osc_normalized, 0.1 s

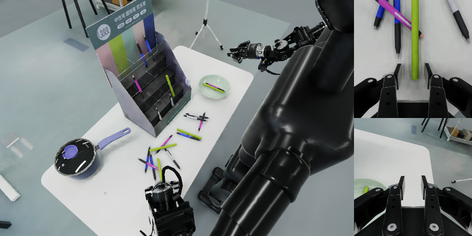R 358 -426 207, 87 -9 -49, 5 -96 27, 30. L 272 322 20, 31 -27 -91, -66 -75 0, 39. Camera 103 451 860, 32 -45 -84, -82 -58 0

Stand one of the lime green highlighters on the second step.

[0.000, 0.000, 0.000, 0.000, 0.000, 0.000, 0.32, 0.000, -0.003, -0.006, 0.000, 0.000, 0.000, 0.10]
